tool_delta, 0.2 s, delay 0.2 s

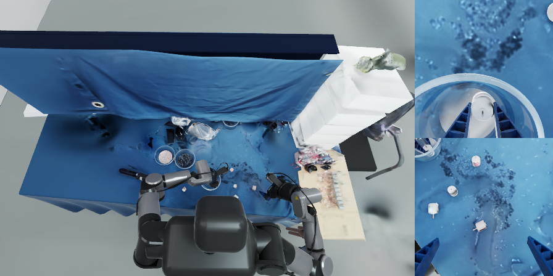R 337 1163 191, -37 87 34, 69 1 73, 101. L 42 1327 246, 25 97 4, 49 -8 -87, 23. Camera 1363, 0 92 38, 100 0 0

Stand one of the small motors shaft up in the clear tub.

R500500500500500500500 L500501503500501500515
